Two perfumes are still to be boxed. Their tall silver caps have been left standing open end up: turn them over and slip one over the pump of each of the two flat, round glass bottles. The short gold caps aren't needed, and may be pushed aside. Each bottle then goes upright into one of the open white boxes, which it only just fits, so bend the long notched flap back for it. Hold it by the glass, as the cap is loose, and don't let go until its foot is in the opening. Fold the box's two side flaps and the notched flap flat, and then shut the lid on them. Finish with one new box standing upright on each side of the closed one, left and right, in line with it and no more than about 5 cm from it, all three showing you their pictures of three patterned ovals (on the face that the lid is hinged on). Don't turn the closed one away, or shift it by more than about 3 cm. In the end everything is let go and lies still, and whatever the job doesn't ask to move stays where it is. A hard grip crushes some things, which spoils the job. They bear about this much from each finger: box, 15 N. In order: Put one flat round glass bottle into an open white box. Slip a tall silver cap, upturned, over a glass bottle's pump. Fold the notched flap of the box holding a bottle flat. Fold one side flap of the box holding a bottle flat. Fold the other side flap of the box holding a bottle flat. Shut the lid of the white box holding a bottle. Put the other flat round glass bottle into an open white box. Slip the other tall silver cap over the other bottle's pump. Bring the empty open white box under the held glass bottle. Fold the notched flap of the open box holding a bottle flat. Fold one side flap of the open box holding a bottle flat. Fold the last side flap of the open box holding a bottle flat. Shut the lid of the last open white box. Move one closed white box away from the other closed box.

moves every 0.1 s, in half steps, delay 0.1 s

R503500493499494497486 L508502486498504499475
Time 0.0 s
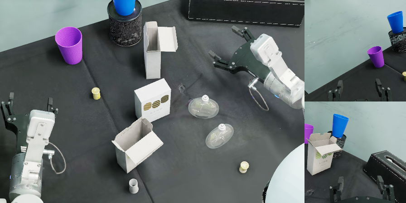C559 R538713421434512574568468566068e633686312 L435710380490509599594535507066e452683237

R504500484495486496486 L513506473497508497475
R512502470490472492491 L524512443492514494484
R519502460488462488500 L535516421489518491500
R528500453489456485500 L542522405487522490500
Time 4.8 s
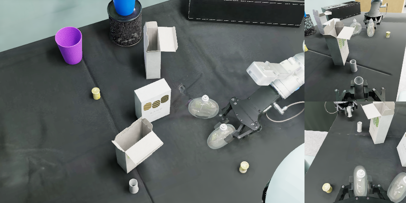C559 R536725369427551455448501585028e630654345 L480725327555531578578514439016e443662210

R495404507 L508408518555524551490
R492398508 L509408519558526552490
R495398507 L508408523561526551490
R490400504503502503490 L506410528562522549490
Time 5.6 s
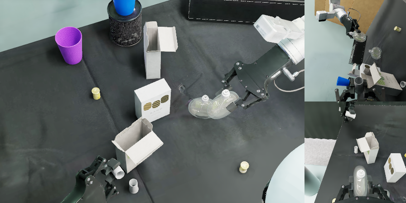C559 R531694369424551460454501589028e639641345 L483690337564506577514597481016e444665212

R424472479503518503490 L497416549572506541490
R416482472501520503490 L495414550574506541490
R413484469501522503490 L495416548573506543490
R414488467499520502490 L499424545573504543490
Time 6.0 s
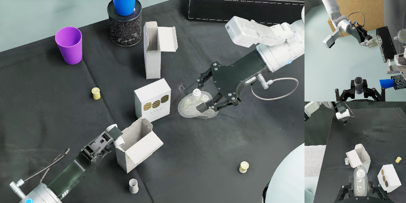C559 R515691366418551475470499595028e637641346 L483675346569488571482592533016e449675222

R414486467499520502490 L507434542570502544490
R421484472499516502490 L515458537569492544490
R427484472498510504490e462526513 L522474531569486542490
R441480480499506502490e465522511 L529492525568484539490
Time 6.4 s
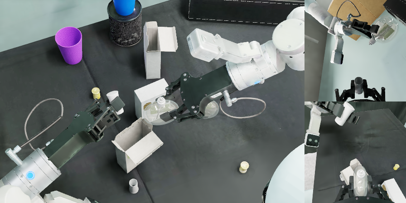C559 R499690362415551486483500599028e632644348 L486666354572477566453553571016e449680233

R453478483499502502490 L529496525568480539490
R469474491 L531502524556482532490
R480474496 L531504524546488525490
R488476502 L523504518527494513490
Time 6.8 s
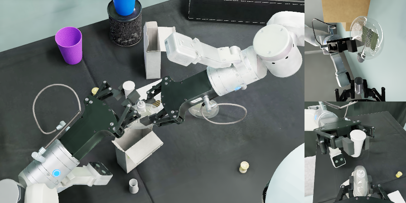C559 R493688359415551486484500599028e627646349 L492666358571467563435505576016e454684238

R493478501 L515504515511498505490
R497484503 L508504508
R495486502 L503500503e493496501
R496488500 Le492494499
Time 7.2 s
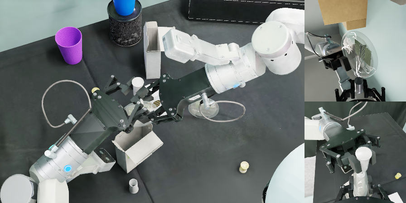C559 R493687359415551486484500599028e627646350 L494667360571466561435500576016e456685242

R497488501
R497488501
R497488501
R497492501
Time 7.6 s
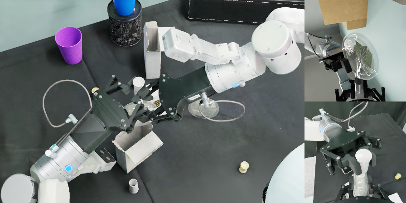C559 R493686359415551486484500599028e627646350 L494667360571466561435500576016e455685242

R497496501
hold
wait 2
L500504500
L498510499
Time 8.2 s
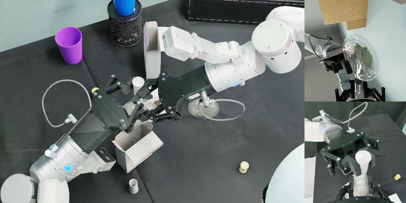C559 R492685359415550486484500599028e627646350 L493667360571466562434500576016e455685242

L498514499
L500514500
L503512499e491494501
L503512499e489492500
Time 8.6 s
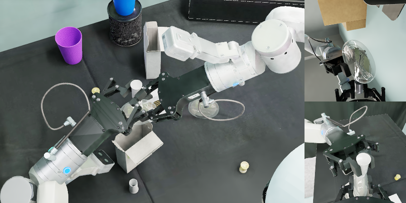C559 R492685359415550486484500599028e627646350 L493670360571465562434500576016e455685242

L500518500
L502514501
L503512499
L503512499
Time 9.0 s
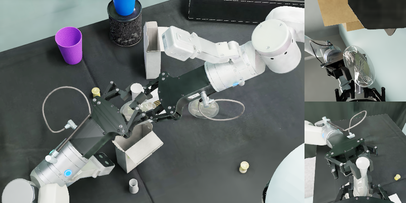C559 R492685359415550486484500599028e627646350 L493672360571466562434500575016e454684242

L503510499
L502504501e494496500
Le494496500
hold
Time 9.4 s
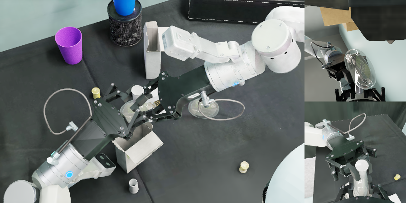C559 R492685359415550486484500599028e627646350 L493673360571466562434500576016e454684243

hold
hold
L501500498500500500517
L501500498500500500517
L500500500500500500514
